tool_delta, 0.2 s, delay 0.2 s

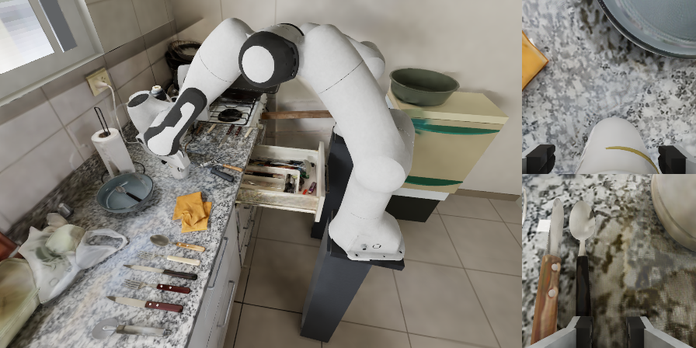R -355 676 1125, -5 96 -27, -98 0 18, 24. L -336 618 744, 9 99 13, -85 1 53, 77. Camera 694, 0 67 75, 100 0 0

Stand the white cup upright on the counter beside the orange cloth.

R499499505501500500501 L503507510499498501501
